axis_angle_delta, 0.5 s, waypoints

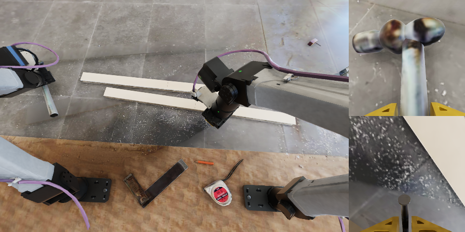R 244 -121 66, 3 5 -100, 73 -69 -1, 6. L 414 580 42, 53 53 -66, 56 -81 -19, 21. Camera 54 -4 577, 35 3 -93, 4 -100 -2

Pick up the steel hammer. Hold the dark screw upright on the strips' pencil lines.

right position: 2.6 2.5 4.0; rotation: 0.74 -0.56 0.36 24.7; gripper: 0.0
left position: -3.0 -11.1 8.1; rotation: -0.85 -0.36 -0.38 23.0; gripper: 0.0
